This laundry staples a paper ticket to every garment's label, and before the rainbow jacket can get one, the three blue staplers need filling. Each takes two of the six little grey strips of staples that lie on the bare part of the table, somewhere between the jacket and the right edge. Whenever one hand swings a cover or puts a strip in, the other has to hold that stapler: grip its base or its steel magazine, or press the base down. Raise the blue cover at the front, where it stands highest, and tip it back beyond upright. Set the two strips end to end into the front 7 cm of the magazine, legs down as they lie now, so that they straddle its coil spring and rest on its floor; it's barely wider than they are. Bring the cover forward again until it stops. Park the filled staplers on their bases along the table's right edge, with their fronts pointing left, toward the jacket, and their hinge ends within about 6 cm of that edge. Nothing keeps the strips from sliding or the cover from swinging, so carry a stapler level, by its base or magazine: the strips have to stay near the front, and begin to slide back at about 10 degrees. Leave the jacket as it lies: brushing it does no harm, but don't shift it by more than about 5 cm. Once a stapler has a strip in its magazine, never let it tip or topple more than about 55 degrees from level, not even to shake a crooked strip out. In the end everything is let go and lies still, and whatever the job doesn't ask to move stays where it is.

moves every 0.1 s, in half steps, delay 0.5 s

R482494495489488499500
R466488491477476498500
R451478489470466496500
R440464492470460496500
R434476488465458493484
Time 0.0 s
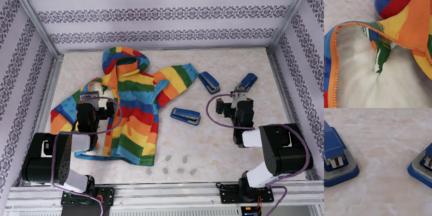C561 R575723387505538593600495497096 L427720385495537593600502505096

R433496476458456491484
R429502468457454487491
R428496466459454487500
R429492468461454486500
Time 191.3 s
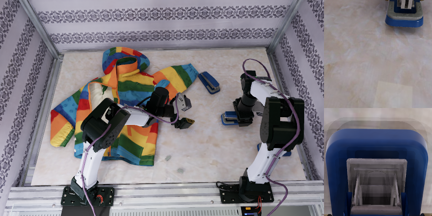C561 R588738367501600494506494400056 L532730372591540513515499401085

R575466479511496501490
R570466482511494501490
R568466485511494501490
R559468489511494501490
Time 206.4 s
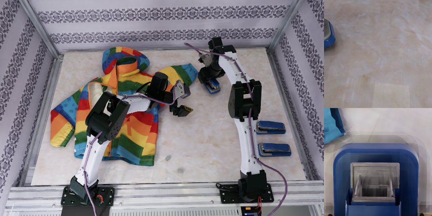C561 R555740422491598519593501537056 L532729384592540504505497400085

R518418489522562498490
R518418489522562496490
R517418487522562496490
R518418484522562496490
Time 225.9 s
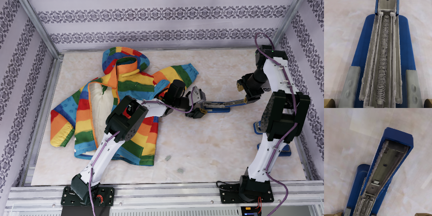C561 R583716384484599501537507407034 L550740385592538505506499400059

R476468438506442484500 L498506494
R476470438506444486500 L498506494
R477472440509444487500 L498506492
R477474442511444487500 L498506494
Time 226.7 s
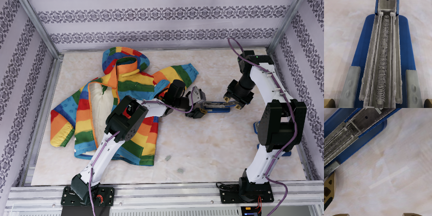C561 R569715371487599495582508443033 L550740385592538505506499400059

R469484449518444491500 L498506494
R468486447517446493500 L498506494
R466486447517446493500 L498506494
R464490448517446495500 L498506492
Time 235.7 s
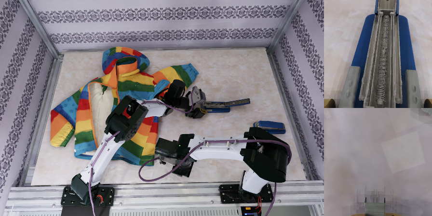C561 R520739314505600501542497591011 L550740385592538505506499400059

R526450526492560500490 L498506494
R526452524492560500490 L498506494
R524454524492560502490 L498506494
R524456524492558502490 L498506494
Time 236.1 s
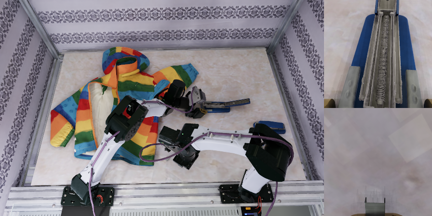C561 R524735320508600499564496576011 L550740385592538505506499400059

R524458526490558503490 L498506494
R524458526490558503490 L498506494
R524458526490560503490 L498506494
R526462526490558503490 L498506494
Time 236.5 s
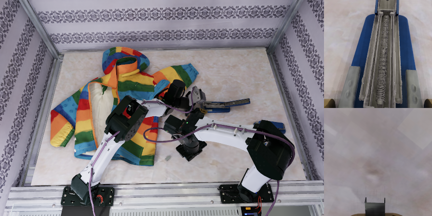C561 R528732326508599494583496555011 L550740385592538505506499400059

R526462526488558503490 L498506494
R526464526488558503490 L498506494
R527464528488558503490 L498506494
R529466527488558503490 L498506494
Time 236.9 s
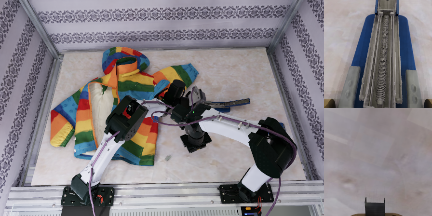C561 R532730331506599490595498530011 L550740385592538505506499400059

R529468529487558504490 L498506494
R529468529487558504490 L498506494
R528468532485558504490 L498506494
R528466534485558506490 L498506494
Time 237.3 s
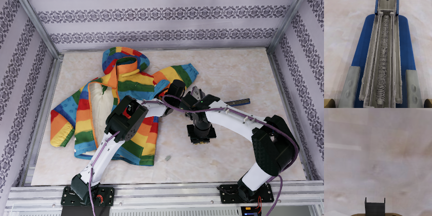C561 R536728338501599488600500503011 L550740385592538505506499400059

R529466535485558506490 L498506494
R531466535488558508490 L498506494
R529466535488556508490 L498506494
R527466538486556508490 L498506494
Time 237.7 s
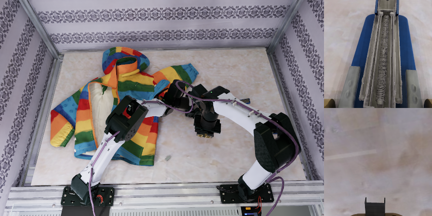C561 R541726344495599486597501475011 L550740385592538505506499400059

R527466542486558510490 L498506494
R525466543486558510490 L498506494
R525468543486558510490 L498506494
R521468544487558512490 L498506494
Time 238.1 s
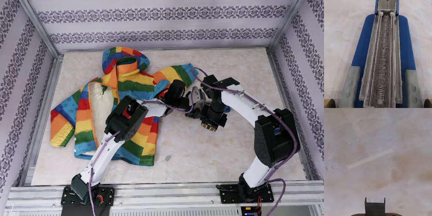C561 R547724352488598486586503449011 L550740385592538505506499400059

R518470547487558512490 L498506494
R514472548485558513490 L498506494
R508476550485558515490 L498506494
R502482551485558515490 L498506494
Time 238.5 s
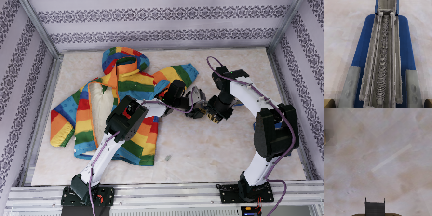C561 R552722361481597487569504428011 L550740385592538505506499400059

R494488552485560515490 L498506494
R487492558488560516490 L498506494
R477498557490556515490 L498506494
R474500553494550514490 L498506494
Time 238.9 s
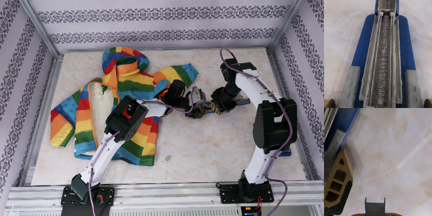C561 R555721371474596491547504412011 L550740385592538505506499400059

R474498549496544514491 L498506494
R477494542499536511490 L498506494
R483494534501526510490 L498506494
R482496526503516510491 L498506494
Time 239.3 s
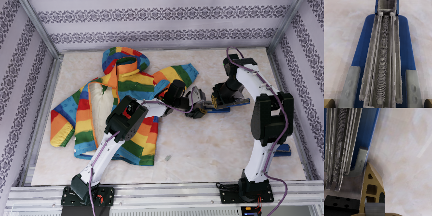C561 R554723378468595492523499403011 L550740385592538505506500400059

R482500518500510508490 L498506494
R482504511500506508490 L498506494
R483508505498506507490 L498506494
R482510503498504507491 L498506494
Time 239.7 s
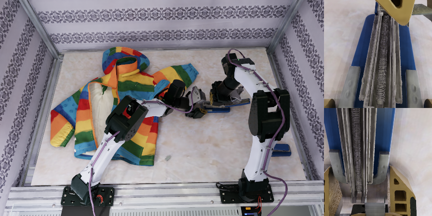C561 R552726383465594496505498400011 L550740385592538505506500400059

R485510498495504505490 L498506494
R486506496495502505490 L498506494
R488502495495502505490 L498506494
R490500494495502505490 L498506494
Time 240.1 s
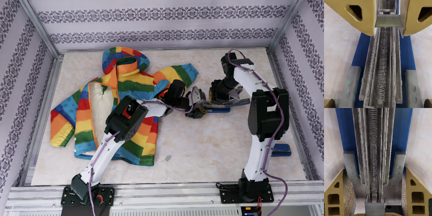C561 R552727386464593499502500400011 L550740385592538505506500400059

R490498494495502505490 L498506494
R490498493493502506490 L498506494
R491500492495502505490 L498506494
R494498493495502504490 L498506494
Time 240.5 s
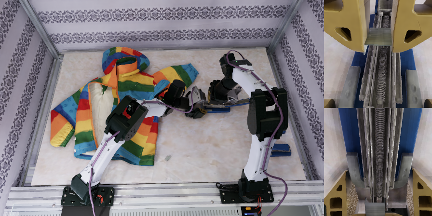C561 R551728386464593500502501400011 L550740385592538505506500400059

R496498495 L498506494
R499498496 L498506494
R499498496 L498506494
R501498496 L498506494
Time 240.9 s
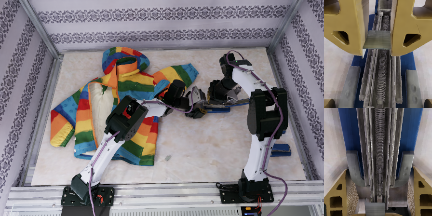C561 R550728386463593499501500400011 L550740385592538505506500400059

R501496496 L498506494
R501498498 L498506494
L498506494
L498506494
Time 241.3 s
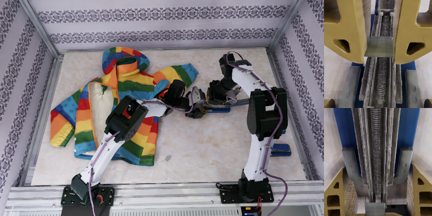C561 R549728386462592499500499400011 L550740385592538505506500400059

L498506494
R501496504 L498506494
R501496504 L498506492
R501498504 L498506494
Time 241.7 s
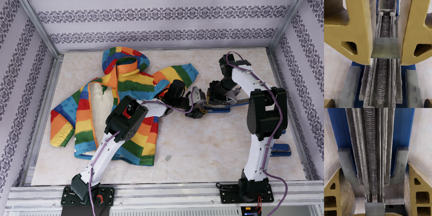C561 R549728385462592498500498400011 L550740385592538505506500400059

R501496504 L498506494
R499496504 L498506492
R499496504 L498506492
L498506494
L496506495
L498506492
L498506492
R501504502 L498506494
R501506502 L498506494
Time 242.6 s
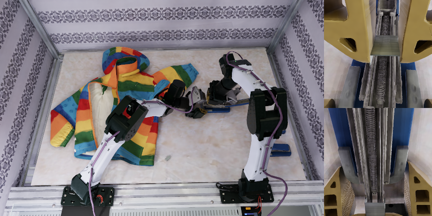C561 R549728385462592498500498400010 L550740385592538505506500400059

R501508504 L498506494
R501510504 L498506494
R501510504 L498506494
R500510506 L498506494
R499512504 L498506494
R500512506 L498506494
R500514506 L498506494
R500514506 L498506494
R500516506 L498506494
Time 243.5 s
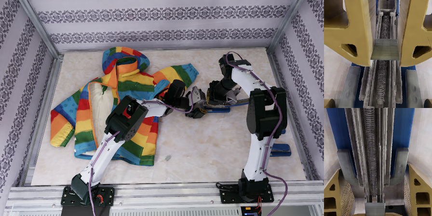C561 R549729385462592497500497400010 L550740385592538505506500400059

R500516506 L498506494
R500518506 L498506494
R501520504 L498506494
R501520504 L498506494
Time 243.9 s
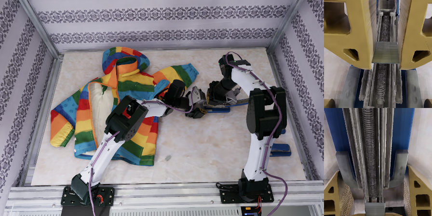C561 R549729385462592497500496400010 L550740385592538505506500400059

R501520502 L498506494
R500520500 L498506494
R502518499 L498506494
R502518499 L498506494
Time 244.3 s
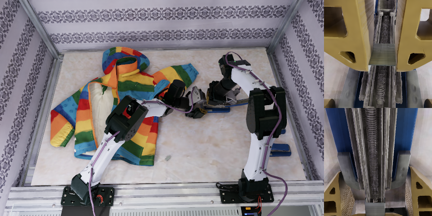C561 R549730386462592497500497400010 L550740385592538505506500400059

R502518499 L498506494
R501516498 L498506494
R500510500 L498506494
R501504502 L498506494
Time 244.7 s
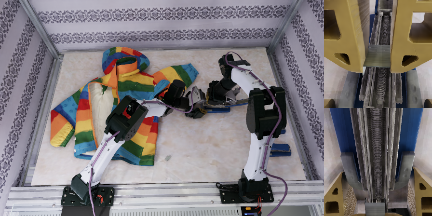C561 R549730386462592498500498400010 L550740385592538505506500400059

L498506494
L498506494
R501502502 L498506494
R501506502 L498506494
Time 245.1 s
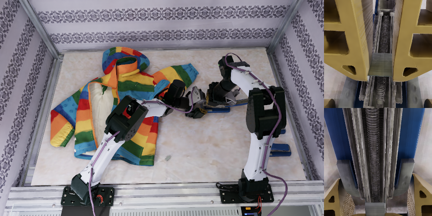C561 R549732386462592498500497400010 L550740385592538505506500400059

R501506502 L498506494
R501504502 L498506494
L498506494
L498506494
L498504494
L498504494
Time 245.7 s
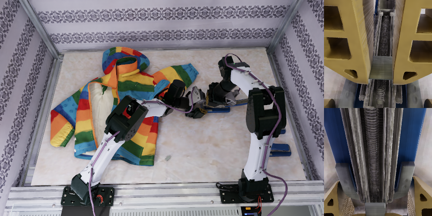C561 R549733386462592498500498400010 L550740385592538505506500400059

L498504494
L498504494
R500502500500500500514 L498504494
R500502500500500500511 L498504494
R502502499500500500508 L498504494
L498504494
R501498496 L498504494
R501498496 L498504494
R501498498 L498504494
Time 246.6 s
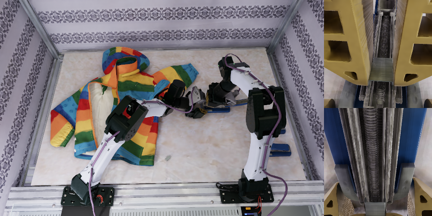C561 R549733386461592499500499400021 L550740385592538505506500400059

R501496498 L498504494
R504468499 L498504494
R508440498 L498504494
R524424483500486492500 L498504494
R540414472504474484500 L498504494
R546424443505460480500 L498504494
R550430421506454477500 L498504494
R541438409510448478500 L498504494
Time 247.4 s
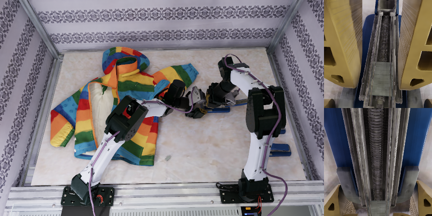C561 R549733386462592497500497400021 L550740385592538505506500400059

R530454400509446479500 L498504494
R514468402509444479510 L498504494
R500474413509442481510 L498504494
R491474424513442480506 L498504494
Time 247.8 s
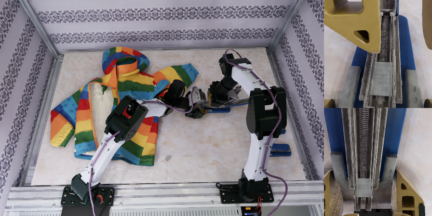C561 R552726381468594492515497401021 L550740385592538505506500400059

R489470432515442481500 L498504494
R490470443517444481500 L498504494
R492468448517446481500 L498504494
R493470454518446482500 L498504494
